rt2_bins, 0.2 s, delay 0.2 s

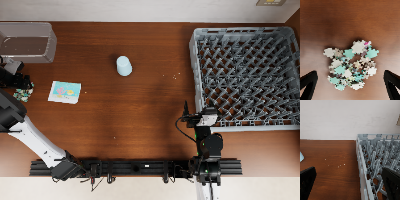R 246 -240 176, 99 5 -9, 5 -100 -2, 94. L 365 557 39, 0 3 -100, -3 -100 -3, 94. Camera 32 -45 885, 30 -1 -95, 0 -100 1

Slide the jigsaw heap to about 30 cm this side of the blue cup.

0 128 128 128 128 128 128 0 128 128 125 128 128 128 0
